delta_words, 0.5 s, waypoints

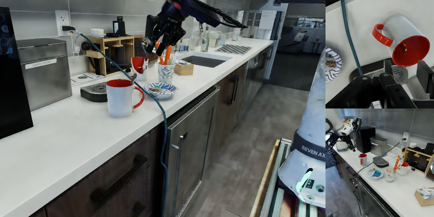R -18 112 693, -41 90 14, -75 -25 -61, 36. Camera 338, 2 40 91, 100 -6 0

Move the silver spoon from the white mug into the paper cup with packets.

R left 46 down 54 away 2 cw 3 tipleft 2 close 1
